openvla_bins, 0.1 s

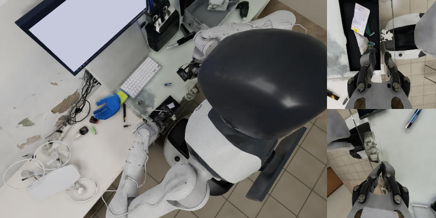R 166 -182 948, -12 53 84, -55 -74 38, 0. L 7 74 956, 40 -19 90, 70 70 -16, 21. Camera 983, 0 -22 -98

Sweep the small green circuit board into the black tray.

128 128 128 128 128 128 0 121 127 114 128 129 128 46
